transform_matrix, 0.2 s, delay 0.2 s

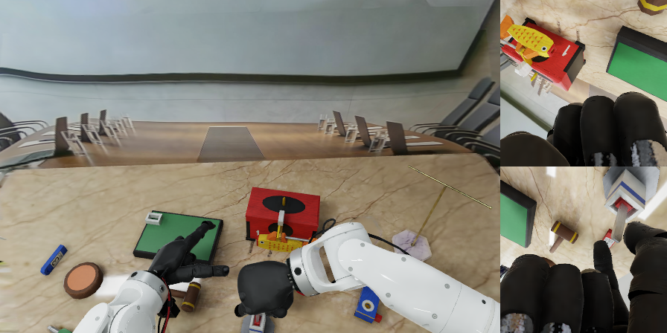R 316 5 119, -26 9 -96, -27 -96 -1, 25, tips 7 -129 188, 10 -164 188, -3 -130 114, 11 -124 105, 25 -126 96. L 413 97 133, 10 -86 -51, 97 20 -15, 103, tips -77 87 198, -62 220 187, -25 138 99, -4 131 97, 12 130 94. Camera 33 23 810, 70 -2 -71, -5 -100 -2
right matrix: 0.926 -0.273 -0.260 0.316 -0.260 -0.962 0.085 0.005 -0.273 -0.011 -0.962 0.119; gripper: 0.025; thumb: 0.007 -0.129 0.188; index: 0.010 -0.164 0.188; middle: -0.003 -0.130 0.114; ring: 0.011 -0.124 0.105; little: 0.025 -0.126 0.096
left matrix: -0.225 0.969 0.098 0.413 0.476 0.197 -0.857 0.097 -0.850 -0.147 -0.505 0.133; gripper: 0.103; thumb: -0.077 0.087 0.198; index: -0.062 0.220 0.187; middle: -0.025 0.138 0.099; ring: -0.004 0.131 0.097; little: 0.012 0.130 0.094

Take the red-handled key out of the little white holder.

right matrix: 0.923 -0.260 -0.285 0.310 -0.245 -0.966 0.088 0.006 -0.298 -0.012 -0.955 0.105; gripper: 0.024
